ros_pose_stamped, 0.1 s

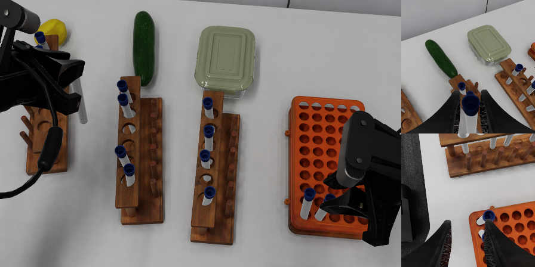R 248 -171 182, 7 52 -85, 99 -17 -2, 24. L 351 170 273, 69 -39 -61, -47 -88 2, 15. Camera 11 -25 739, 49 5 -87, 9 -100 0
right_pose: {position: {x: 0.2478, y: -0.1712, z: 0.1824}, orientation: {x: -0.737, y: -0.619, z: -0.200, w: 0.184}}
right_gripper: {position: 0.0242}
left_pose: {position: {x: 0.3506, y: 0.1699, z: 0.2733}, orientation: {x: 0.871, y: -0.213, z: 0.428, w: 0.118}}
left_gripper: {position: 0.0146}

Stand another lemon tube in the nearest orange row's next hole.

right_pose: {position: {x: 0.2394, y: -0.1562, z: 0.2033}, orientation: {x: -0.726, y: -0.631, z: -0.200, w: 0.184}}
right_gripper: {position: 0.0251}
left_pose: {position: {x: 0.3234, y: 0.1410, z: 0.2820}, orientation: {x: 0.851, y: -0.281, z: 0.417, w: 0.154}}
left_gripper: {position: 0.0000}
